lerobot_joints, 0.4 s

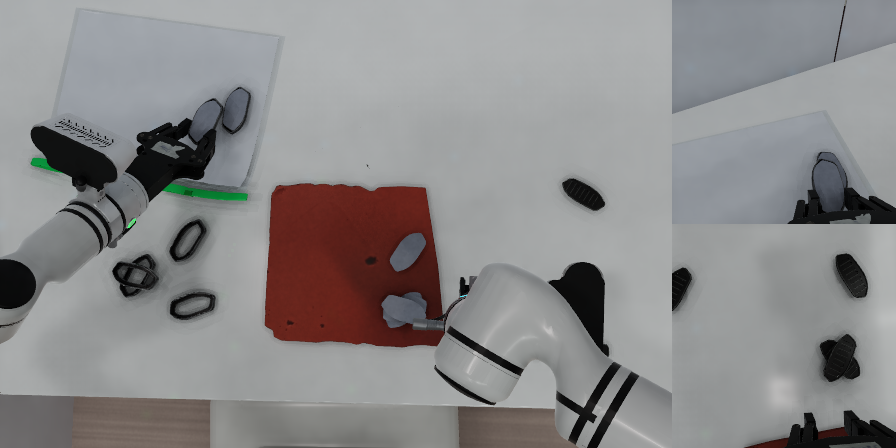R joints 38 79 -144 -100 59 71 153, 243 -233 52, 0 0 -100, -100 3 0, 30. L joints -59 -91 -1 -76 8 31 64, 462 107 57, 63 -26 -73, -39 -92 0, 29. Camera 282 -191 843, 9 14 -99, 3 -99 -14
{"right_j1.pos": 37.6, "right_j2.pos": 79.3, "right_j3.pos": -144.3, "right_j4.pos": -100.0, "right_j5.pos": 59.0, "right_j6.pos": 70.7, "right_j7.pos": 153.1, "right_grip.pos": 49, "left_j1.pos": -59.0, "left_j2.pos": -90.9, "left_j3.pos": -1.2, "left_j4.pos": -75.8, "left_j5.pos": 7.7, "left_j6.pos": 31.1, "left_j7.pos": 64.4, "left_grip.pos": 47}

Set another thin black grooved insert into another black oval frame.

{"right_j1.pos": 33.2, "right_j2.pos": 76.9, "right_j3.pos": -142.8, "right_j4.pos": -102.4, "right_j5.pos": 57.7, "right_j6.pos": 70.0, "right_j7.pos": 159.1, "right_grip.pos": 51, "left_j1.pos": -59.8, "left_j2.pos": -101.3, "left_j3.pos": -2.9, "left_j4.pos": -61.2, "left_j5.pos": -0.5, "left_j6.pos": 34.2, "left_j7.pos": 63.6, "left_grip.pos": 29}
